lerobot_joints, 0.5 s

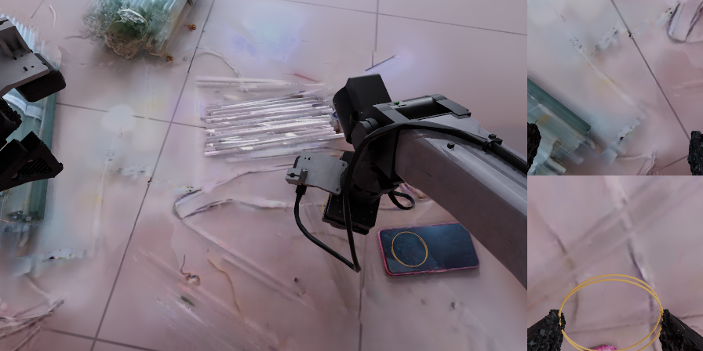R joints 11 100 68 -56 -1 -59, 303 -155 58, 2 2 -100, 94 -35 1, 61. L joints 13 99 102 -85 13 57, 336 259 218, 17 -19 -97, -72 -70 0, 93. Camera 122 -7 581, 42 -3 -91, -3 -100 2
{"right_j1.pos": 11.4, "right_j2.pos": 99.5, "right_j3.pos": 67.6, "right_j4.pos": -56.3, "right_j5.pos": -1.3, "right_j6.pos": -58.8, "right_grip.pos": 64, "left_j1.pos": 12.8, "left_j2.pos": 99.2, "left_j3.pos": 102.2, "left_j4.pos": -85.1, "left_j5.pos": 12.8, "left_j6.pos": 57.1, "left_grip.pos": 99}

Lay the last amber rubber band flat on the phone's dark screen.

{"right_j1.pos": -0.8, "right_j2.pos": 95.1, "right_j3.pos": 60.7, "right_j4.pos": -55.4, "right_j5.pos": -1.2, "right_j6.pos": -75.0, "right_grip.pos": 58, "left_j1.pos": 12.8, "left_j2.pos": 99.2, "left_j3.pos": 102.2, "left_j4.pos": -85.1, "left_j5.pos": 12.8, "left_j6.pos": 57.1, "left_grip.pos": 100}
